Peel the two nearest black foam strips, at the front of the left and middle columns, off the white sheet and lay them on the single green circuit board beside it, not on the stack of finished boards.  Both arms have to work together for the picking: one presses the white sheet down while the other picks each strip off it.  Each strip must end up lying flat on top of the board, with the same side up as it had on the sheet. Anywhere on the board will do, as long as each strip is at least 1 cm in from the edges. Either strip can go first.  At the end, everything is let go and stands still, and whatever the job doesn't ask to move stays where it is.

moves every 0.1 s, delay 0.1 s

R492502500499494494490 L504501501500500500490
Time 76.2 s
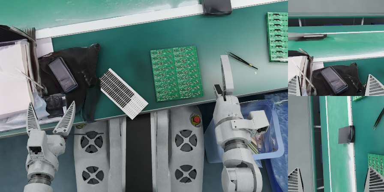C574 R557754345499535594501594465119e530760195 L430772324496538592600500504119e406724164

R483504500497487488490 L509502501499501500490
R474506501497480483485e569525511 L515503503498502500484
R470506502498477480490e595520512 L520502504498502500489
R465512500498471474486 L523503505498502501484
R462516500499467470491 L524503506498502501490
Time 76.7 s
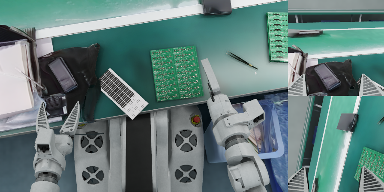C574 R544758345478544587541585468092e562765203 L439775324499542591600500502090e404729168

R457521500501460466486e616477553 L525503507498502501485
R456525500502455463490e613458572 L524503507499502501490
R457528499503452462485e596444586 L523504507499503501484e493523524
R460529500505451463490e575431596 L522505507498503501489e495524525
R472523503506458469486 L525507506498503501484
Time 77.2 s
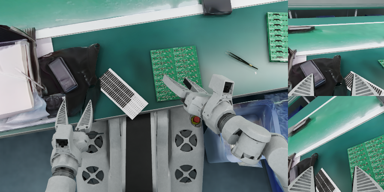C574 R517772342449563558585546525067e605752233 L451779326502547588600501498063e403741178

R484515509507466474491 L524506506498502500490
R487507513509469478486 L522507507498502501485
R484504515509467479490e477491576 L522507507498502501490
R482501514508469482485e468497571 L521508507498502501484
R481498514508472485490e467494561 L521508508498502501489
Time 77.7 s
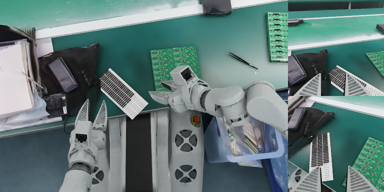C574 R508785340450580533567512573041e610735268 L465784328506551586600500493035e407754189

R483499510506476488486 L521509508498502501484
R484502505504479490491 L521509508499501501490
R487501507504481490486 L521510507498501501486
R488501508504481490490 L521512507498502501491
R487501508504480490489 L522512507498502501488
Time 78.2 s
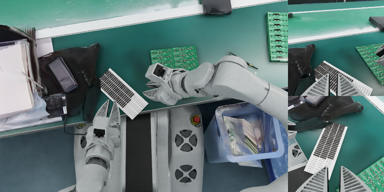C574 R502791340456588520537498593018e600728287 L476790329508555583599501490010e413762198

R485502506504479491493 L521513507498502501493
R482504506504475490500e484458530 L520514507498502501500
R481506507504472488500e477454532 L520515507498502501500
R478503513506468487500 L519516506497502501500
R476508509505464486500 L517516506498501501500
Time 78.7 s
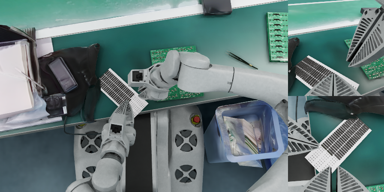C574 R496800339470595505492492599009e591712301 L487798331512559580599501485000e420768206

R477511506504465486500 L515515505498501501500
R478512505503467486500 L511513506499501501500
R482512502502472488500 L509511505499501501500
R485511501502477491500 L507509504499501500500
R491509501501483493500 L505506503
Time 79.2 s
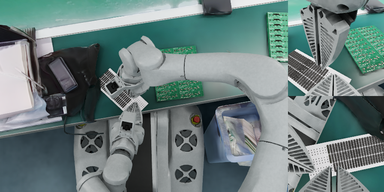C574 R488808341495600499436497577009e569701312 L494807332512563577598502483000e424770210

R494507500500487495500 L504504503
R497504501500493497500e488491502 L503501503
Re494491501 L502499502
R498497502 L501498502
L500498502
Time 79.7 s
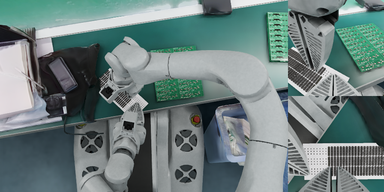C574 R487810341500600499428501569009e562699313 L495809332513563576598501482000e424771211

L500498502
L500498502
L500499502
hold
hold
hold
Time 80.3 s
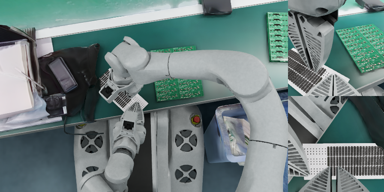C574 R486810341500600499428500569009e562698313 L495808333513563577598501482000e424770211

R501502496 L501507500
R502504492 L501514500
R503507492 L500516500
R504509493 L500515498
R503509496e500498500 L500512498
R502509498e499497500 L500510497
